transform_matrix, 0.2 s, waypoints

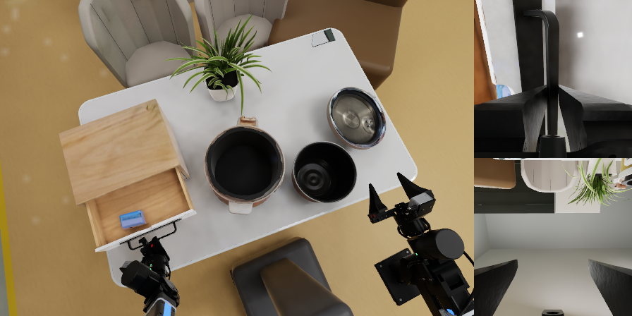R 246 -274 348, 100 -4 -6, 4 100 0, 84. L 365 397 147, 71 -3 -70, -70 0 -71, 11. Camera 271 151 1064, 26 -11 -96, -39 -92 0
right matrix: -0.064 0.036 0.997 0.246 0.005 0.999 -0.036 -0.274 -0.998 0.003 -0.064 0.348; gripper: 0.084
left matrix: -0.023 -0.704 0.709 0.365 -1.000 0.005 -0.028 0.397 0.016 -0.710 -0.704 0.147; gripper: 0.011

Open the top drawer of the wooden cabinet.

left matrix: -0.015 -0.718 0.696 0.338 -1.000 0.005 -0.017 0.400 0.009 -0.696 -0.718 0.145; gripper: 0.000
